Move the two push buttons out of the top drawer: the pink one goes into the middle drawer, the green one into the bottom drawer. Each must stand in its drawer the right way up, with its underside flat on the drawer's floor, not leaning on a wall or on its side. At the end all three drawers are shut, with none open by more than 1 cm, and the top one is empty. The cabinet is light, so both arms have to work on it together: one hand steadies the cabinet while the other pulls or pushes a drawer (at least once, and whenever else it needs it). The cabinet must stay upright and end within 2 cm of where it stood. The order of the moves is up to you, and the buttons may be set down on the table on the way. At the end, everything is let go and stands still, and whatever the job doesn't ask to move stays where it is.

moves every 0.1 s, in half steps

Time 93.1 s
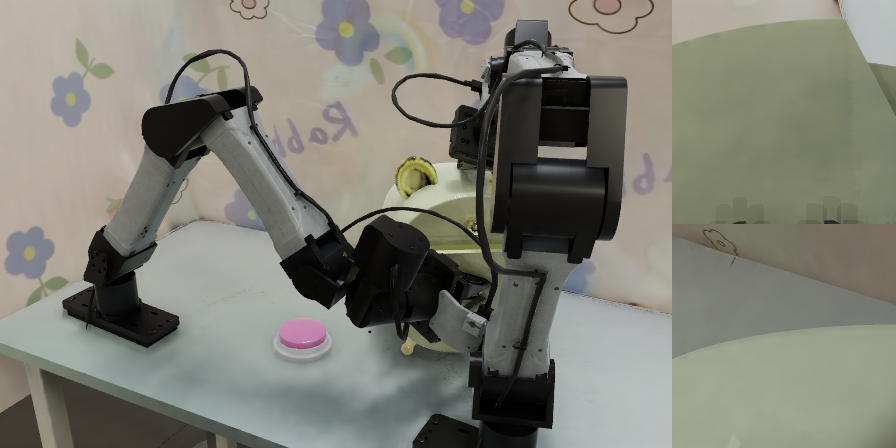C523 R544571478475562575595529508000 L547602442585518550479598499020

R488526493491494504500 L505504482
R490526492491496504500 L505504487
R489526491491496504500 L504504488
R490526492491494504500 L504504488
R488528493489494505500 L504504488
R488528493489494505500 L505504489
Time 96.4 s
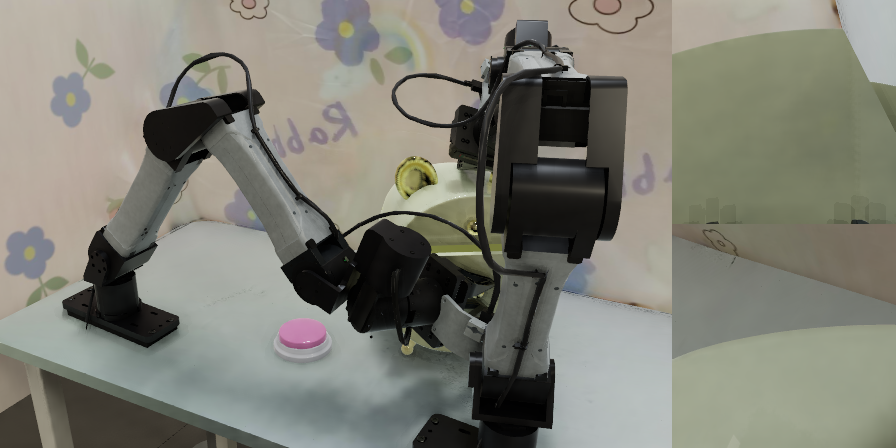C523 R544571478475562575595529508000 L548603440586518548480598500034

R488528493491494504500 L433492490498510501500
R490526492491496504500 L415478485
R492524491489496502500 L403478482498504501494
R493526493489496502500 L398478490497502499494
R493524493491496501500 L421466508494496495489
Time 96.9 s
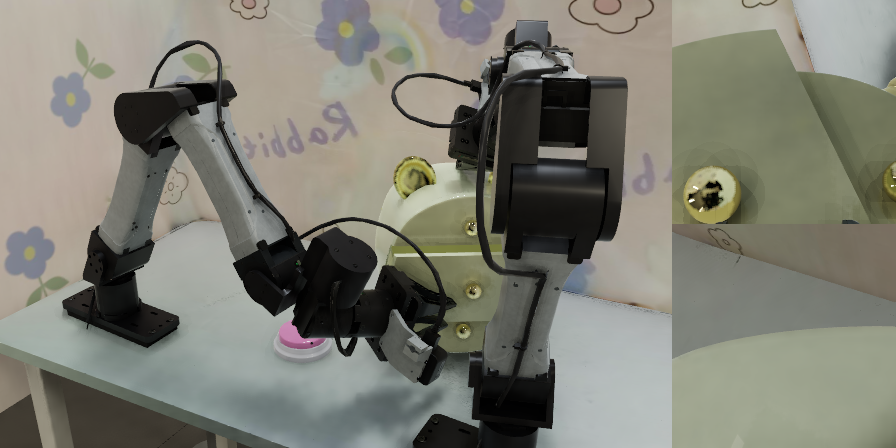C523 R544571478474561574595530508000 L533605433590522538474597504027

R493524493491498501500 L422456517490498492488
R493524493489498502500 L413458518489502495488
R493524493489496502500 L421464515489502495490
R493524493491496501500 L420464514486512497491
R493524493491496501500 L415472517484520501495
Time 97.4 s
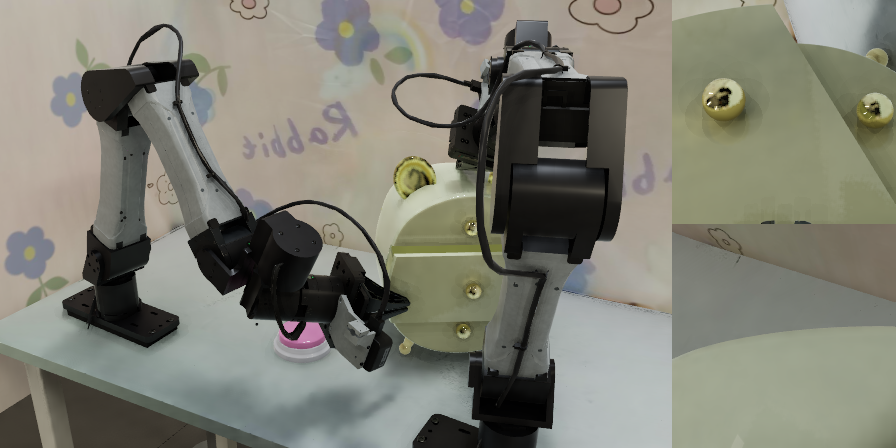C523 R544571478474561574595530508000 L518602433592525530473596503004

R493524493489498502500 L432476517487518502500
R493524493489496502500 L455476526484522501496
R493524493491496501500 L466486543485526506500
R493524493491496501500 L474490557486530507500
R493524493489498502500 L486484558486530505500
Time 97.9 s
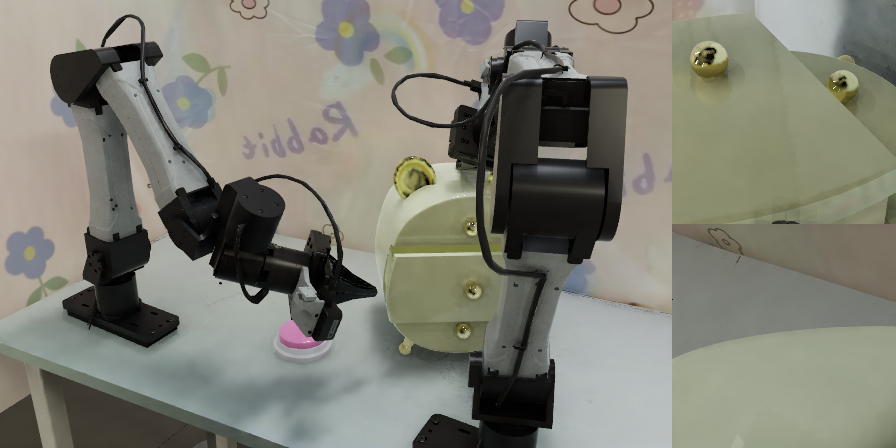C523 R544571478474561574595530508000 L511600440594532511468595499000

R493524493489498502500 L491490543489528505500
R493524493491496501500 L494496531492524506504
R493524493491496501500 L497498524493520505500
R493524493491496501500 L497500524497516502500
R493524493489498502500 L493500522498510501500
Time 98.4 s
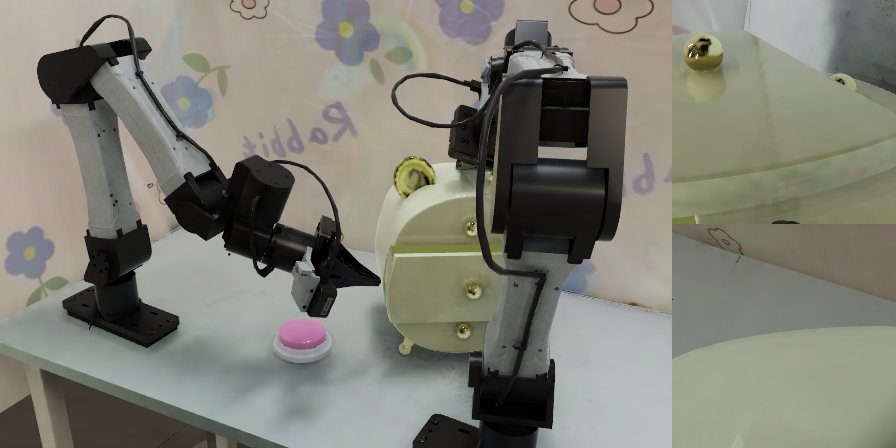C523 R544571478474561574595530508000 L513600445593536496464593499000

R493524493489498502500 L495498518
R493524493491496501500 L501494516
R493524493491496501500 L505494518
R493524493491496501500 L506498520
R493524493489498502500 L505500518
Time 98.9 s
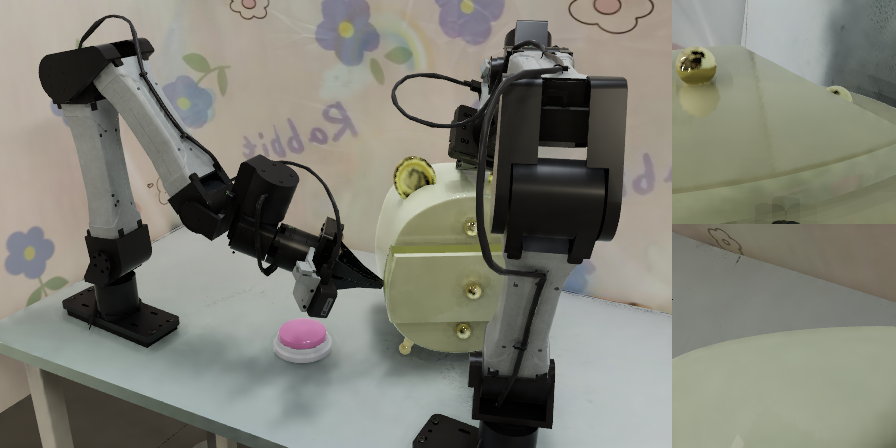C523 R544571478474561574595530508000 L514601445593537493463593500000

R493524493489498502500 L502494518
R493524493489498502500 L502490518498494497500
R493524493491496501500 L501488519498494497500
R493524493491496501500 L501486519499494496500
R493524493491496501500 L501486519499494496500
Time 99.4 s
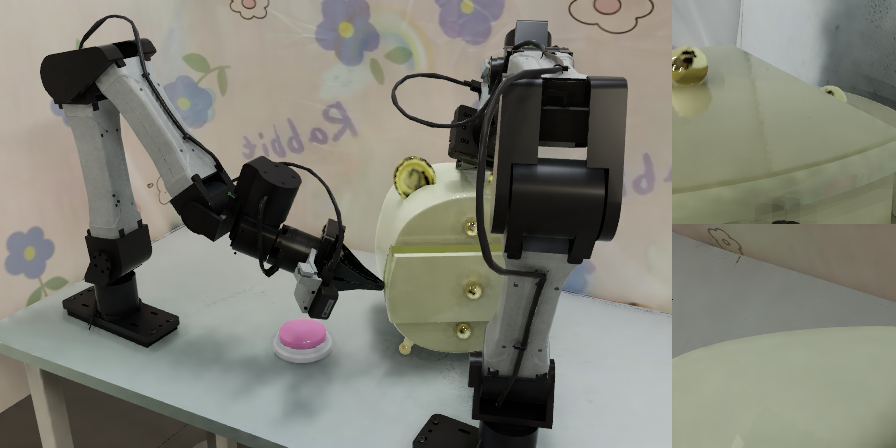C523 R544571478474561575595530508000 L514602445593537493463593500000

R493524493489498502500 L501488516499494496500
R493524493489498502500 L499488513499494496500
R493524493491498501500 L497490509
R493524493491496501500 L497492507
R493524493491496501500 L497498507
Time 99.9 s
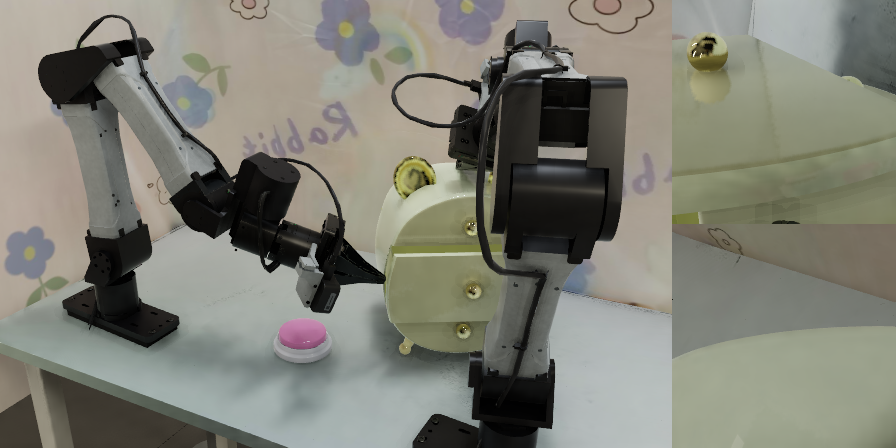C523 R544571478474561574595530508000 L514600446593535494465594498000

R493524493491496501500 L498504504
R493524493489498502500 L497504502
R493524493489498502500 L497506502
R493524493491496501500 L496506501
R493524493491496501500 L497504499
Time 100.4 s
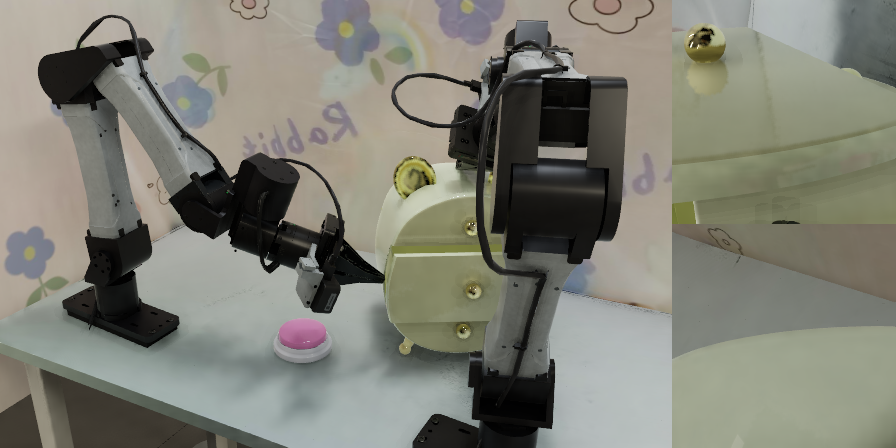C523 R544571478474561574595530508000 L514600447593535495465594499000

R493524493491496501500
R493524493489498502500
R493524493489498502500
R493524493491496501500 L509502499498502501500
R493524493491496501500 L518504498498504501500
R493524493491496501500 L522504493
R493524493489498502500 L523506484501506502500
R493524493489498502500 L521504471501506502500
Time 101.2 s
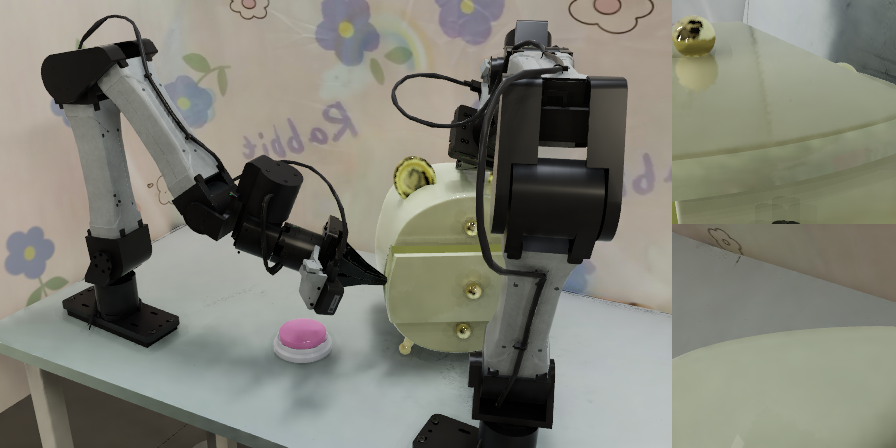C523 R544571478474561574595530508000 L515601448593536496464593498000

R493524493491498501500 L518498463500506500500
R493524493491496501500 L516496453
R493524493491496501500 L513498440
R493524493491496501500 L513498438
R493524493489498502500 L513498433
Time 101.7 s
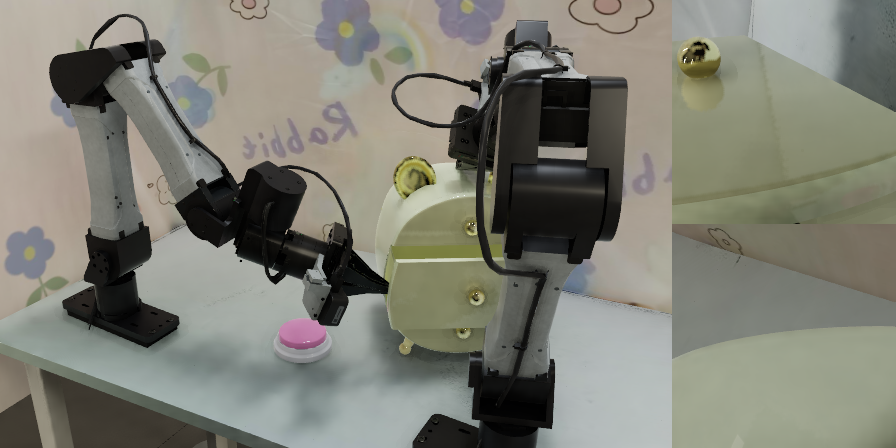C523 R544571478474561574595530508000 L516601441593535495465593500000

R493524493489498502500 L513498433
R493524493491498501500 L512498436
R493524493491496501500 L511498449
R493524493491496501500 L511498456
R493524493491496501500 L509500457
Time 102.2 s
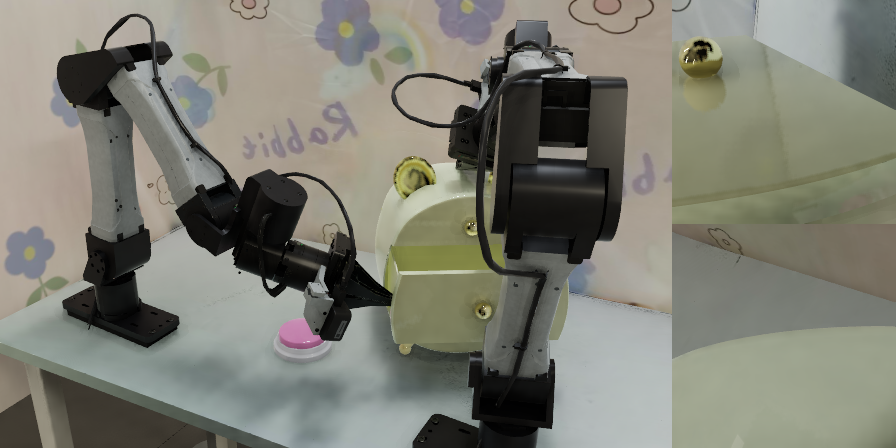C523 R544571478474561574595530508000 L517601433593535495465594500000

R493524493489498502500 L509500457
R493524493489498502500 L508500458
R493524493491496501500 L508500466
R493524493491496501500 L508500466
R493524493489496502500 L508500463
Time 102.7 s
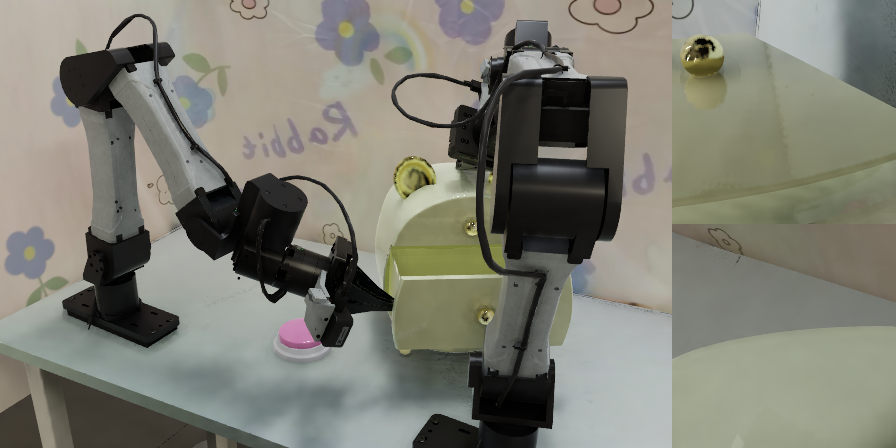C523 R544571478474561574595530508000 L517601430593535496465594500000

R493524493489498502500 L508500458
R493524493491498501500 L508500463
R493524493491498501500 L509502470
R493524493491496501500 L506502474
R493524493491496501500 L507502476
R493524493489496502500 L507502476
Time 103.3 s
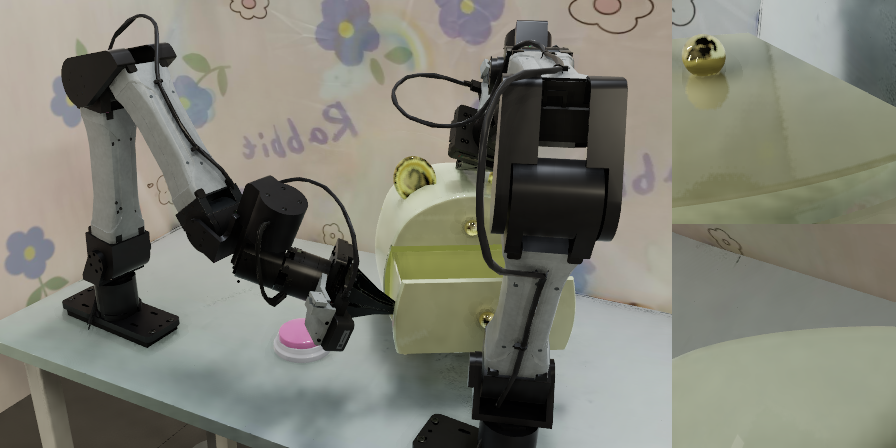C523 R544571478474561574595530508000 L518601428594535496465594499000

R493524493489498502500 L506502474
R493524493491498501500 L504502481
R493524493491498501500 L502502489
R493524493491496501500 L501502494
R493524493491496501500 L502502496
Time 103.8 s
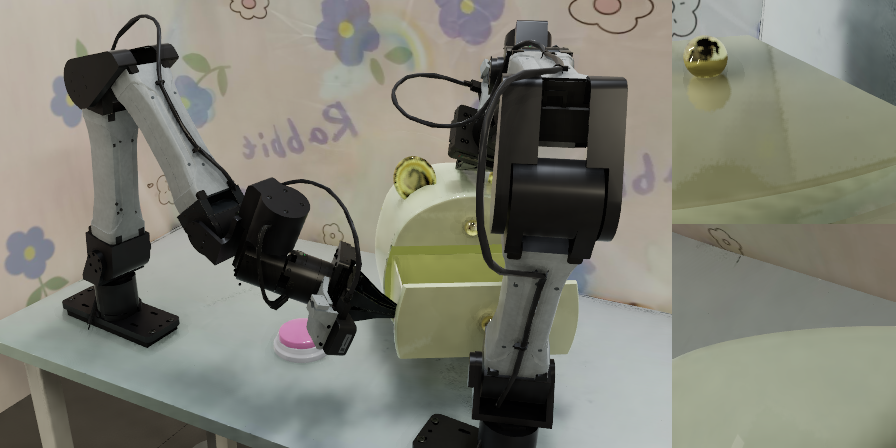C523 R544571478474561574595530509000 L518601426593535495465594499000

R493524493491496501500 L501502497
R493524493489498502500
R493524493489498502500
R494524495491498501500
R494524495491498501500 L477498501
R493524493491498501500 L456492506
R493524493491498501500 L442494515501500512514
R493524493491498501500 L440492529500498522509
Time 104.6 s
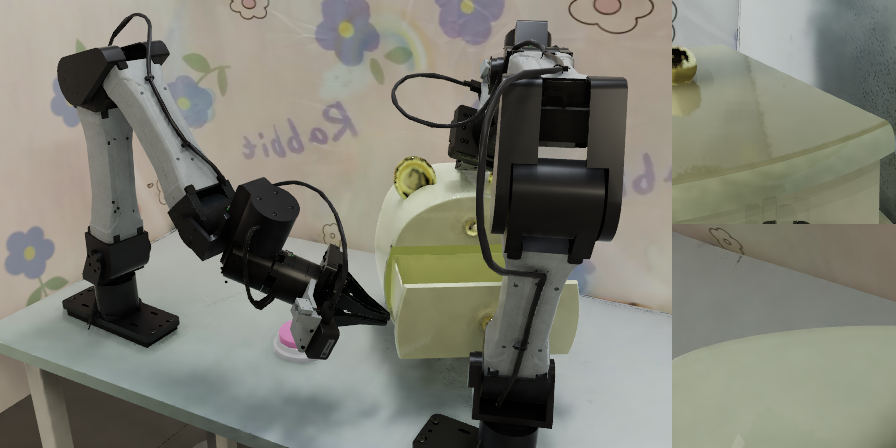C523 R544571478474561574595530509000 L513602425590542494458591503008

R494524495491498501500 L449488542498492528511
R494524495491498501500 L456486542494492531505
R493524493491498501500 L467476537491490530512
R493524493491498501500 L473470535490490528509
R493524493491498501500 L476472539491488530513
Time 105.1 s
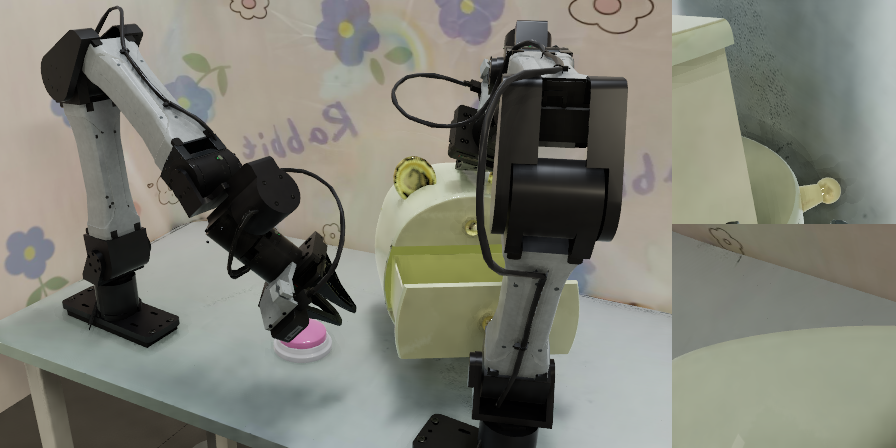C523 R544571478474561574595530509000 L502605432573568499432573506026

R494524495491498501500 L472478541493488532509
R494524495491498501500 L473480538493488532514
R493524493491498501500 L473482538493490532510
R493524493491498501500 L477488540493490532514
R493524493491498501500 L479496544494492533510
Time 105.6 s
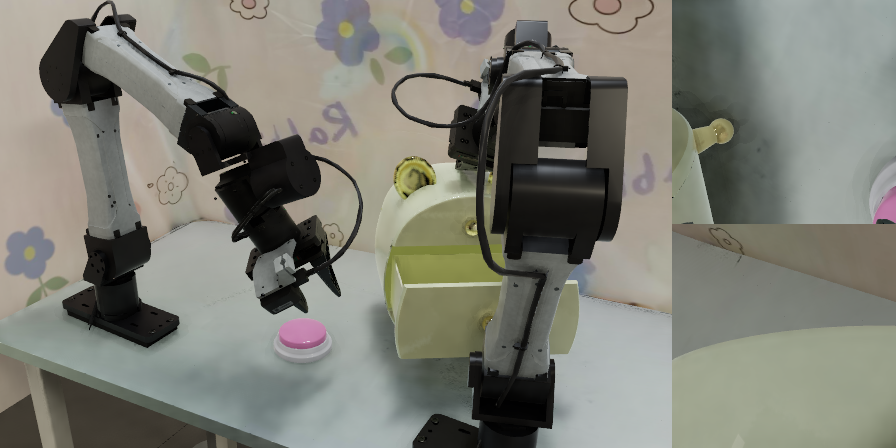C523 R544571478474561574595530509000 L494604441550587503413550502049

R493524493491498501500 L483508546498492536516
R494524495491498501500 L483518546500494539511
R493524493491498501500 L484524547501496540516
R493524493491498501500 L484522547502500538511
R494524495491498501500 L492514534500502524505
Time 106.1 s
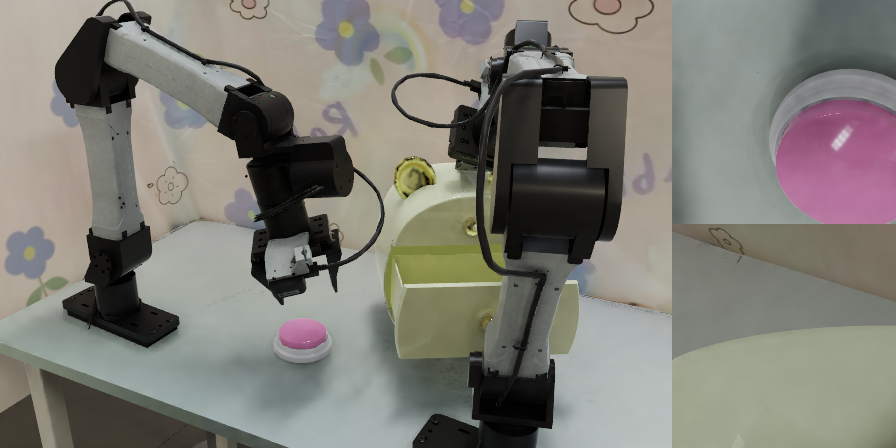C523 R544571478474561574595530509000 L491607450522597506403523495073

R494524495491498501500 L493512529500504522511
R493524493491498501500 L491512530502504521511
R493524493491498501500 L493512532502502521506
R493524493491498501500 L493510529502502518500
R494524495491498501500 L496506522503504512500
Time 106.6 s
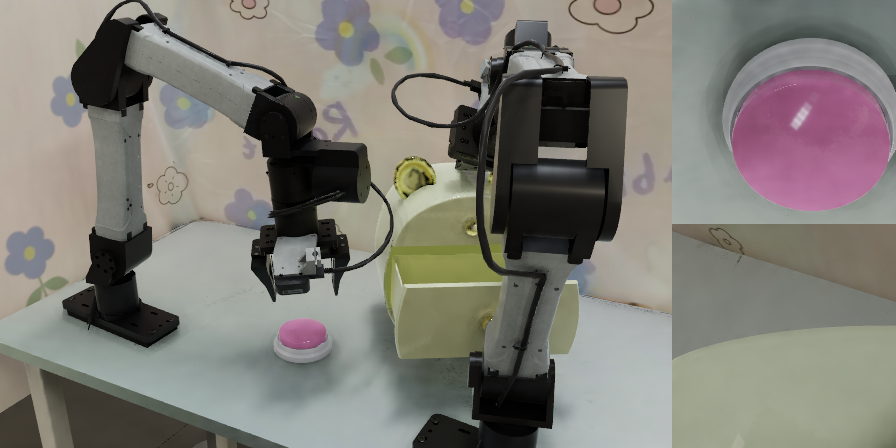C523 R544571478474561574595530509000 L489610454508599506401509494084

R493524493491498501500 L496506522502504511506
R493524493491498501500 L493508524503502512506
R494524495491498501500 L492508527503502512500
R494524495491498501500 L494508526503502512500
R494524495491498501500 L496506522503502508500
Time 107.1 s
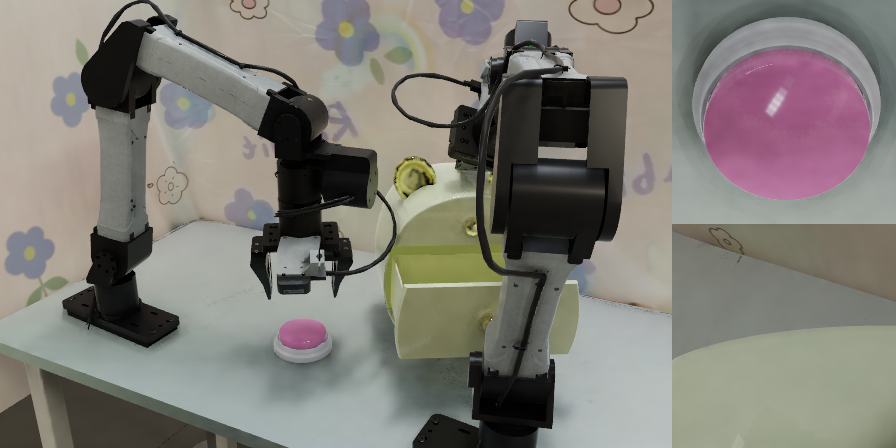C523 R544571478474561574595530509000 L488611456501600506400501494089

R493524493491498501500 L498504518
R493524493491498501500 L497502514
R493524493491498501500 L497500514
R494524495491498501500 L497500514
R493524493491498501500 L498500511
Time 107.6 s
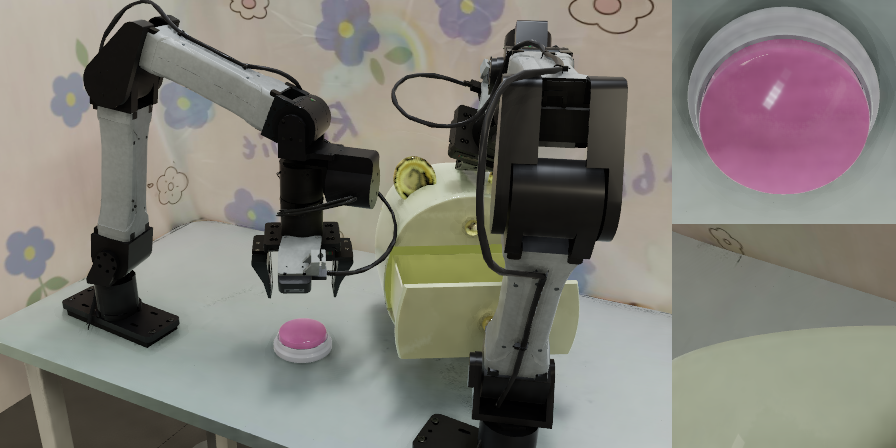C523 R544571478474561574595530509000 L488611457499600506400500495089

R493524493491498501500 L498500508
R494524495491498501500 L499500506
R494524495491498501500 L498500504
R494524495491498501500 L498500504
R493524493491498501500
R493524493491498501500
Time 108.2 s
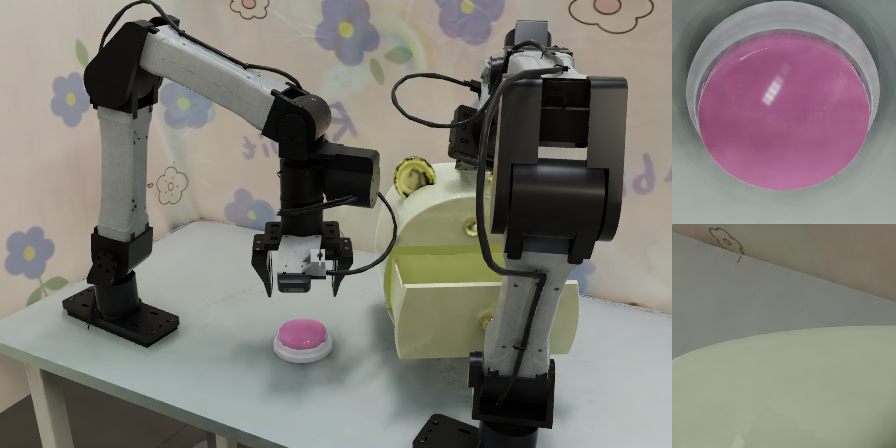C523 R544571478474561574595530509000 L488611458499600506400500495089

R493524493491498501500
R494524495491498501500
R494524495491498501500
R494524495491498501500
R493524493491498501500 L498524501
R493524493491498501500 L496546501
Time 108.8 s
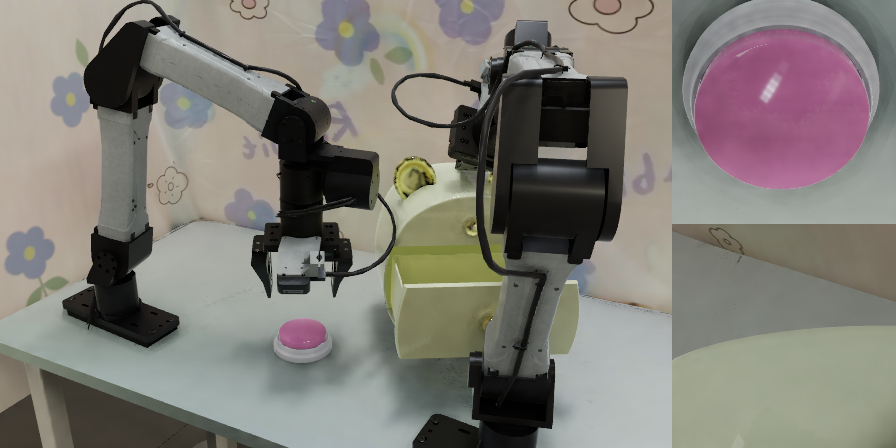C523 R544571478474561574595530509000 L488613458499600507400500495089

R494524495491498501500 L494542502
R494524495491498501500 L494542502
R494524495491498501500 L500544500
R493524493491498501500 L497548502
R494524495491498501500 L494536502
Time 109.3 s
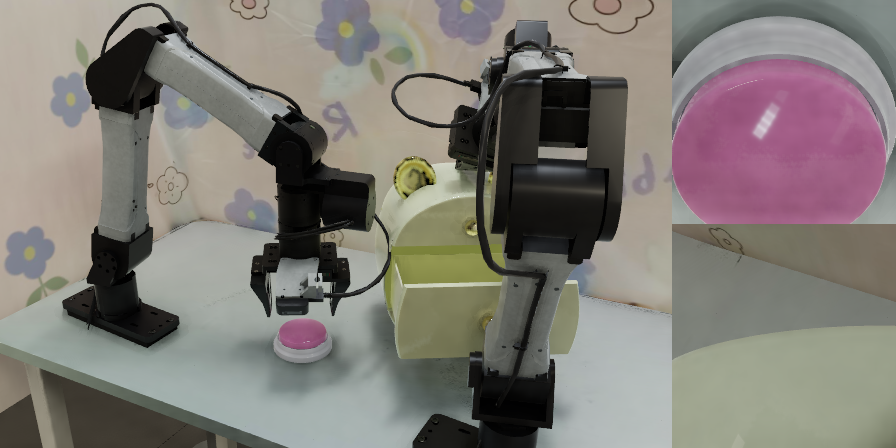C523 R544571478474561574595530509000 L487620458500600507400500495089

R494524495491498501500 L496532501
R493524493491498501500 L500530500
R493524493491498501500 L498532501
R494524495491498501500 L497526502
R494524495491498501500 L498524501
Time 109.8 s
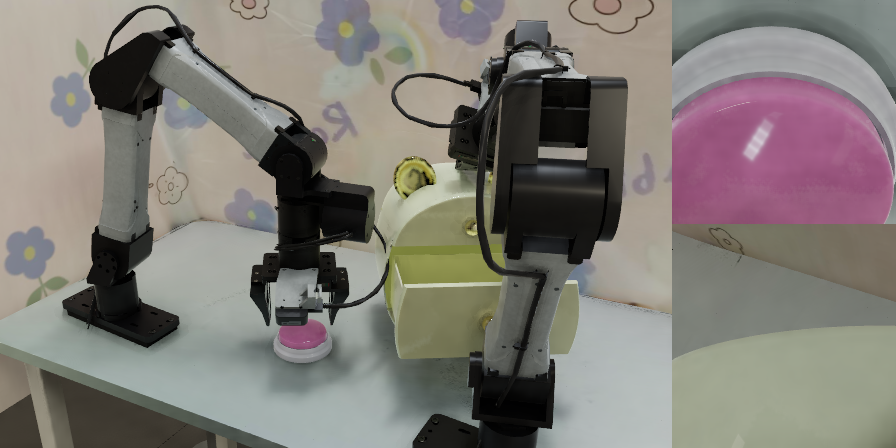C523 R544571478474561574595530509000 L487624458500600507400500495089

R493524493491498501500 L500524500
R493524493491498501500 L498528501
R493524493491498501500 L497528502
R494524495491498501500 L496522501
R494524495491498501500 L497516499
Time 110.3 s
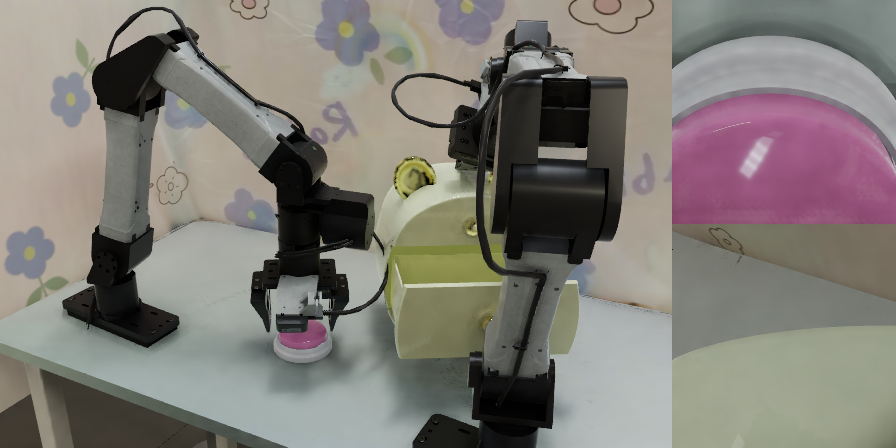C523 R544571478474561574595530509000 L487626459499600507400500495089

R493524493491498501500 L500512500
R493524493491498501500 L500512500
R494524495491498501500 L499512498
R493524493491498501500 L499512498
R493524493491498501500 L497510499
R493524493491498501500 L497506499
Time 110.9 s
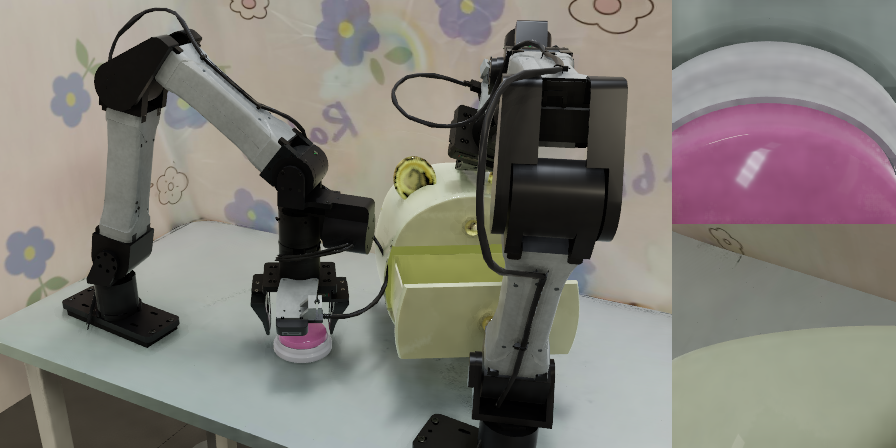C523 R544571478474561574595530509000 L487628459499600507400499495089

R494524495491498501500
R493524493491498501500
R493524493491498501500
R494524495491498501500
R494524495491498501500 L503502498
R493524493491498501500 L508506497
R493524493491498501500 L506504498
R493524493491498501500 L505500497
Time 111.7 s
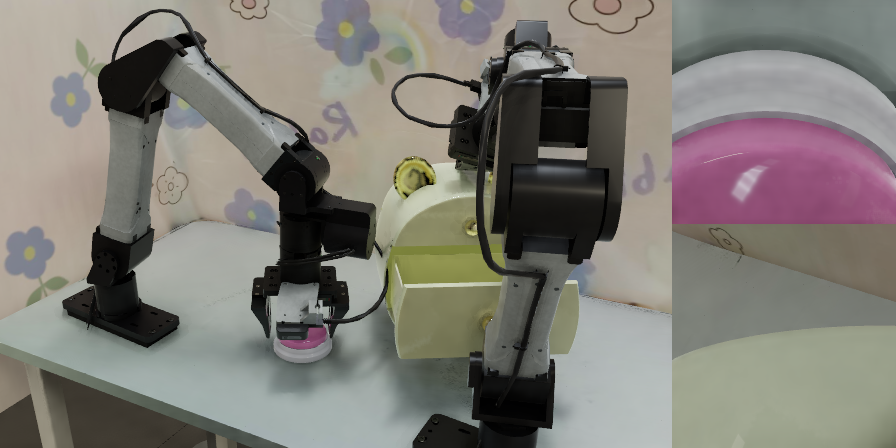C523 R544571478474561574595530509000 L487629459498600508400498495089

R493524493491498501500 L506496498
R494524495491498501500 L506496498
R493524493491498501500 L505496497499500498494
R493524493491498501500 L505496497499500498494
R493524493491498501500 L505496497499500498488
R494524495491498501500 L505496497499500498488
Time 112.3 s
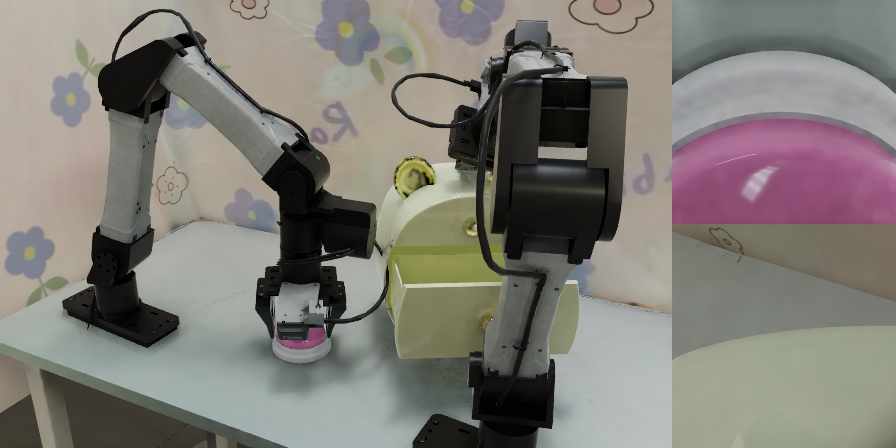C523 R544571478474561574595530509000 L487629459498600508400499495078

R494524495491498501500 L503496498499500498488
R494524495491498501500 L503496498499500498488
R493524493491498501500 L503496498499500498494
R493524493491498501500 L503496498500500500494
R494524495491498501500 L503496498500500500494
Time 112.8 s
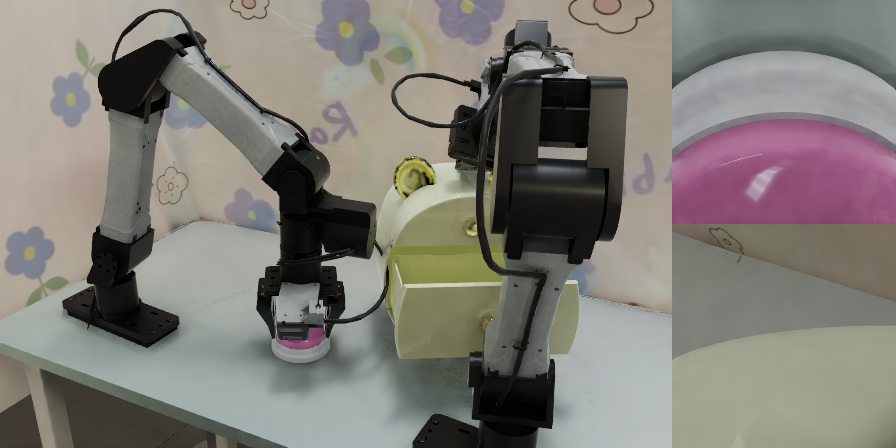C523 R544571478474561574595530509000 L488629459498600508400499495076

R494524495491498501500 L503496498499500498504
R493524493491498501500 L503498498
R493524493491498501500
R494524495491498501500
R494524495491498501500
R493524493491498501500
R494524495491498501500
R494524495491498501500 L500498500500500500514
R493524493491498501500 L500498500500500500505
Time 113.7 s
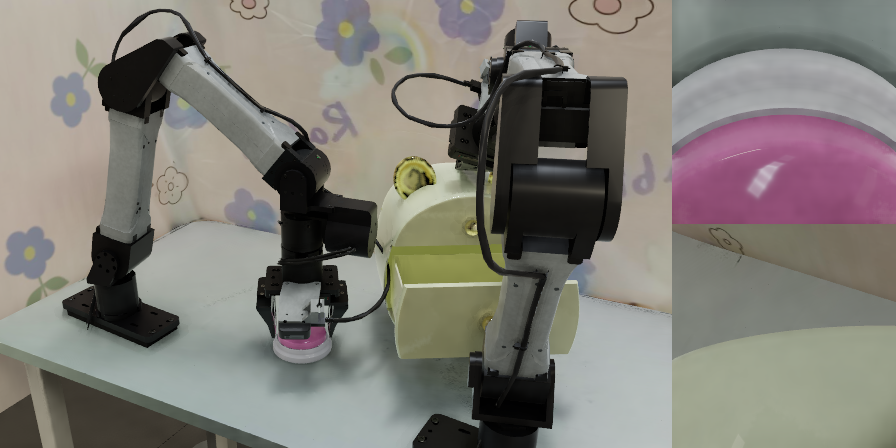C523 R544571478474561574595530509000 L488629459499600507400499495083

R493524493491498501500
R493524493491498501500
R493524493491498501500
R494524495491498501500
R494524495491498501500
R493524493491498501500 L500496500
R493524493491498501500 L500494500
R494524495491498501500 L500494500
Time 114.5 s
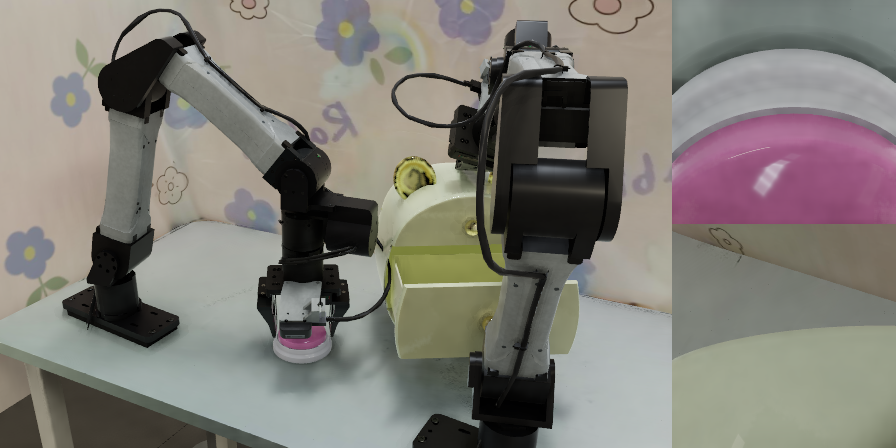C523 R544571478474561574595530509000 L488628458499600507400500495081

R494524495491498501500 L500496500
R494524495491498501500 L500496500
R493524493491498501500
R493524493491498501500 L497498499
R494524495491498501500
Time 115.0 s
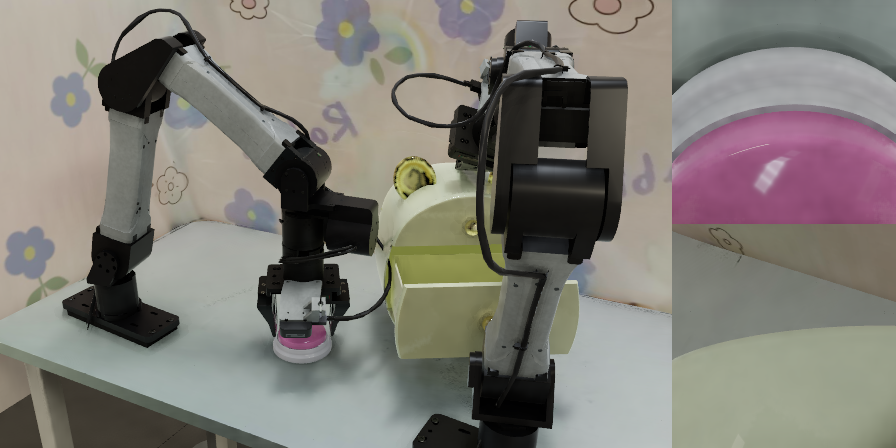C523 R544571478474561574595530509000 L488628458499600507400499495081

R493524493491498501500
R493524493491498501500
R494524495491498501500 L500498500500500500494
R493524493491498501500 L500498500500500500494
R494524495491498501500 L500498500500500500488
R493524493491498501500 L500498500499500498488
R493524493491498501500 L500498500499500498488
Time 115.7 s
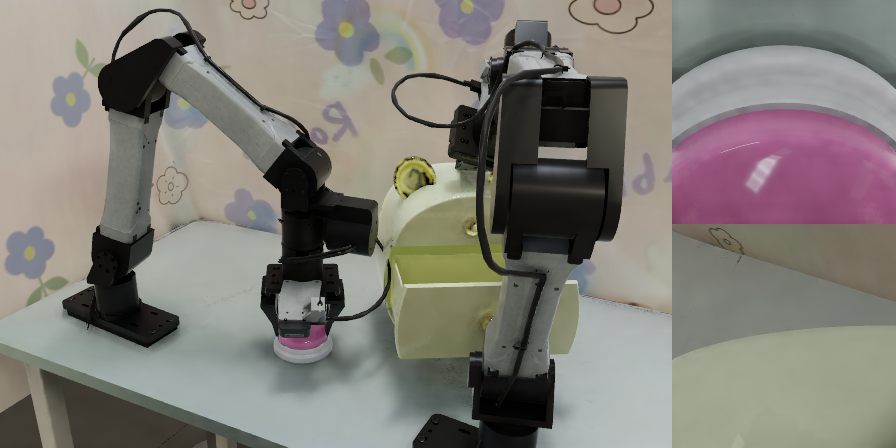C523 R544571478474561574595530509000 L488628459498600507400499495070

R494524495491498501500 L502498499499500498488
R493524493491498501500 L500498500500500500494
R493524493491498501500 L500498500500500500494
R493524493491498501500 L502498499499500498494
R494524495491498501500 L502498499499500498504
R494524495491498501500
R493524493491498501500
R493524493491498501500
R494524495491498501500
R493524493491498501500
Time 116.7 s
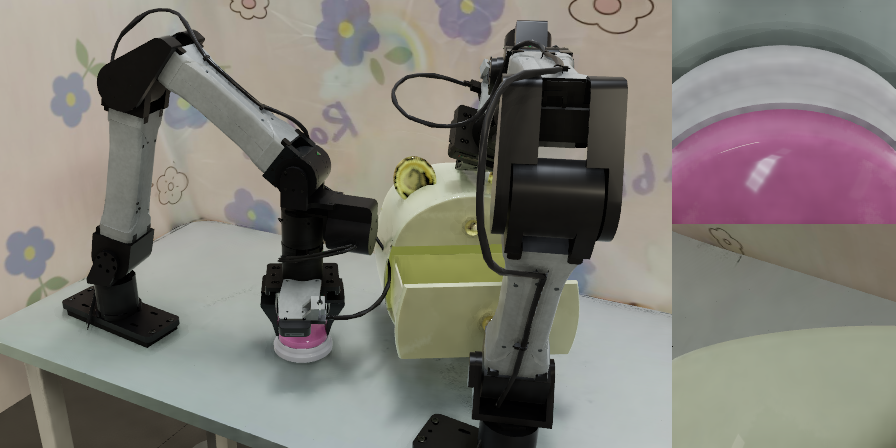C523 R544571478474561574595530509000 L488628458499600507400499495069

R494524495491498501500
R494500495491498501500 L498478501
R493476493491498501500 L498456501
R497450495491498501500 L507434495
R504424502 L517424489499502491500
R529422507508508497500 L519424475499502484500
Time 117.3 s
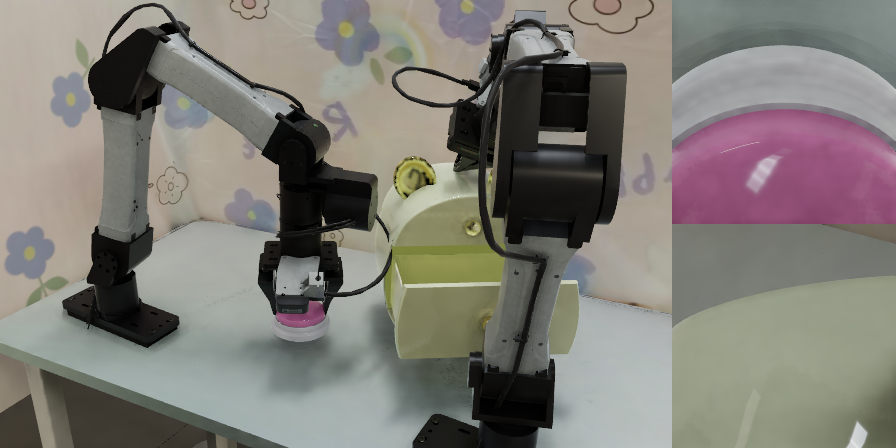C523 R542571475471570565594534505000 L488618458499600507400499495069

R551416511517516496500 L518424463499502481500
R559422508518518495500 L515434461500502483500
R571434507518522495500 L516436460501500480500
R578444505517524493500 L517434462503498479500
R577446503515524494500 L517434462504496478500
